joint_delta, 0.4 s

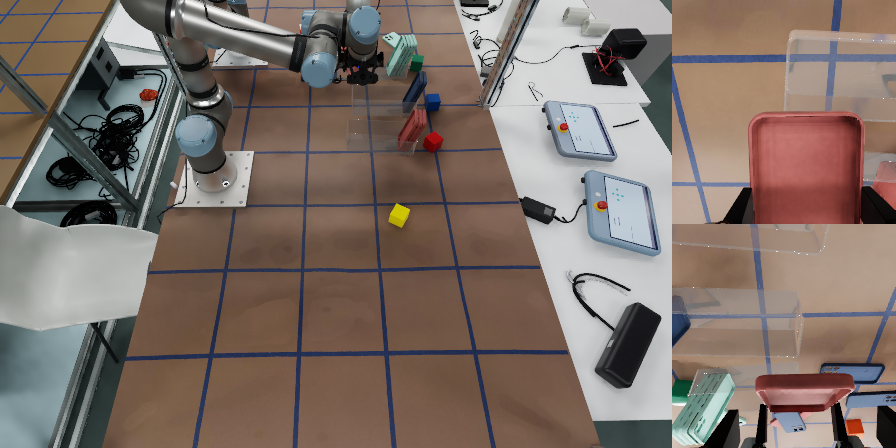R joints 86 -89 106 -105 -55 84, 501 -125 262, 0 58 -82, -100 -1 0, 88. L joints -111 -106 -95 -62 71 -112, 500 -47 211, 0 -34 -94, 100 1 0, 72. Camera 431 -1136 1006, -1 50 -87, 100 -1 -1

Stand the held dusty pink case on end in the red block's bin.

R526526531431500531462 L500500500500500500478
